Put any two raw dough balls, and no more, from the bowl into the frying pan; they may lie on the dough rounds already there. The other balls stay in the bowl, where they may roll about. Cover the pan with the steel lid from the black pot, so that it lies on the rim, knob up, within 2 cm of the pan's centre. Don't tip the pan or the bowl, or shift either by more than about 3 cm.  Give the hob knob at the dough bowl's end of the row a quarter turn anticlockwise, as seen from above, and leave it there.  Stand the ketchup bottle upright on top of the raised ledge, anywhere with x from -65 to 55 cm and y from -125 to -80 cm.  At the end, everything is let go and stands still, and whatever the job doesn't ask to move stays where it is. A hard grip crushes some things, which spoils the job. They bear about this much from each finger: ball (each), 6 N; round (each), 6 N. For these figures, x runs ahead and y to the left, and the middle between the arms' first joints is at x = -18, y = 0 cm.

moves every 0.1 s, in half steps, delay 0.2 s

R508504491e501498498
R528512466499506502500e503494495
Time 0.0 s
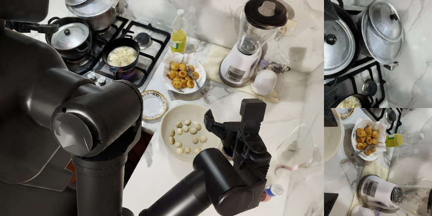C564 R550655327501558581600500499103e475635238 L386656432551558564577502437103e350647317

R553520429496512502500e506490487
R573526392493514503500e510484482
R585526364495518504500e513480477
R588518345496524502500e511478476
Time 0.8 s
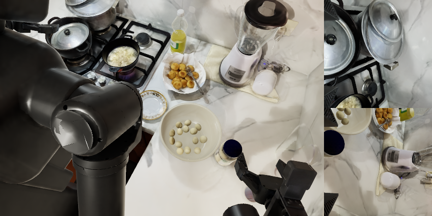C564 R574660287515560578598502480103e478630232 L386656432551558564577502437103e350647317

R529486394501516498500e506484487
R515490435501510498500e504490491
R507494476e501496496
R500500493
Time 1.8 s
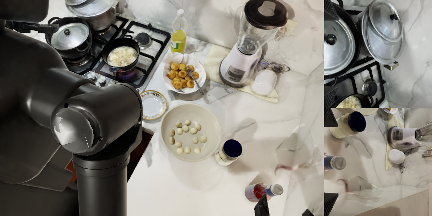C564 R582658260527558577594500467103e480626229 L386656432551558564577502437103e350647317

R506528509502500501491e502496497
R506530509500500500488e503494495
R503532507497500501492
R504530508499500502489
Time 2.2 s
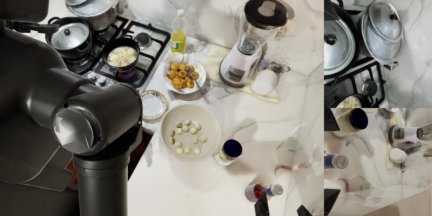C564 R583664261527558577594499467091e481626229 L386656432551558564577502437103e350647317

R505528511500500500492
R507526512500500500489
R507526514502500501492
R509526516500500500489
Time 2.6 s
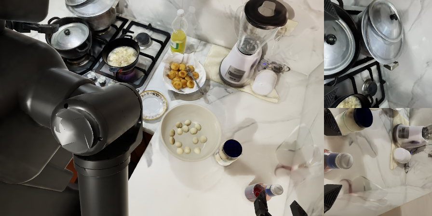C564 R584670263527559576594500467079e482627230 L386656432551558564577502437103e350647317

R508524517500500500492
R504514512500500500495e502496497
R507512512500500500492e503494495
R505516511500500500493
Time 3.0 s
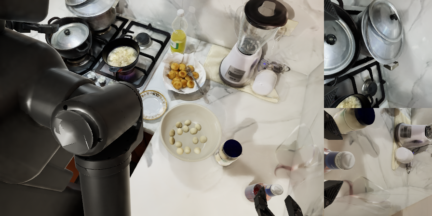C564 R585674266527558576594500467069e483628231 L386656432551558564577502437103e350647317

R504514512500500500495
R504512515500500500486
R504510515500500500487
R506508516500500500490
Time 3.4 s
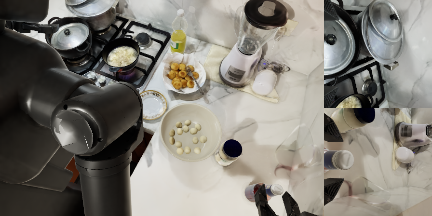C564 R586676267527559576594500467060e484628231 L386656432551558564577502437103e350647317

R507508512
R504504508500500500460e503492492
R502502504500500500460e500490490
R498502499499500502460
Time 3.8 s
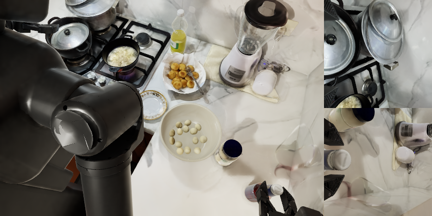C564 R587677270527558577594500467042e484629232 L386656432551558564577502437103e350647317

R498502499500500500464
R498490499500500500464
R498478499500500500464
R500468500
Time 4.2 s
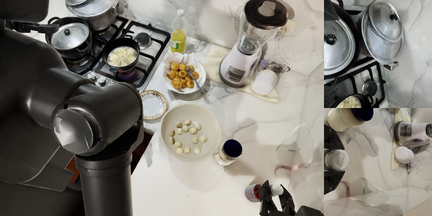C564 R587677270527559576594500467037e484627230 L386656432551558564577502437103e350647317

R503464502e497482483
R502478501e497484486
R502490501
R502494504
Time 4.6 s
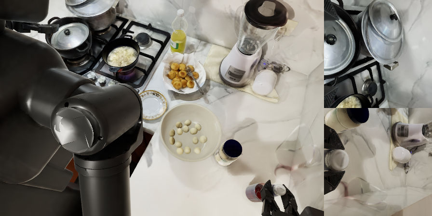C564 R587673269527559576594501466036e484626229 L386656432551558564577502437103e350647317

R504494505
R504494505
R502494504
R503494502
R502496501
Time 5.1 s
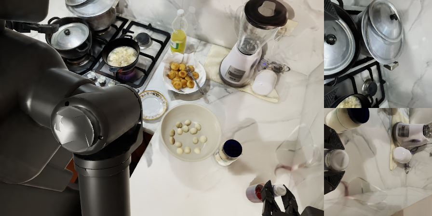C564 R587672269527559576594500467036e484625228 L386656432551558564577502437103e350647317

hold
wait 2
R510474485500504500490e501488491
R533410455499512497490e507458468
R554332435498516496490e515418445
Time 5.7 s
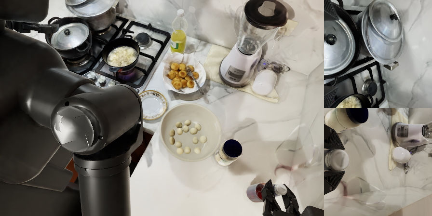C564 R587671269527558577594500466036e484623227 L386656432551558564577502437103e350647317

R550284447496514495490e524390436
R531282483495506497490e525380445
R507324514494500501490e524394461
R497392522493498503490e517430478
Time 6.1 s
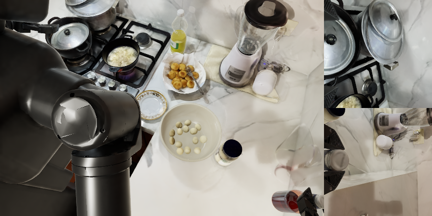C564 R596637261535556575590500457036e487609218 L386656432551558564577502437103e350647317

R497460508e507470493
R501494496
R501502496
R501502496
